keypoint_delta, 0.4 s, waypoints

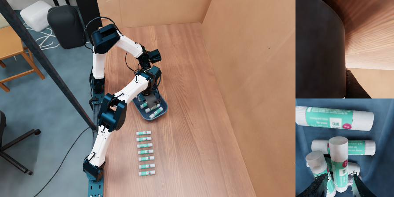R -16 964 566, -5 99 16, -82 5 -56, 26. L 35 976 637, 35 66 -67, 82 13 56, 4. Camera 1034, -1 87 50, 100 1 0

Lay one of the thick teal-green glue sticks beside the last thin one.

R498536501495501497502500502 L499503499493501497500502502
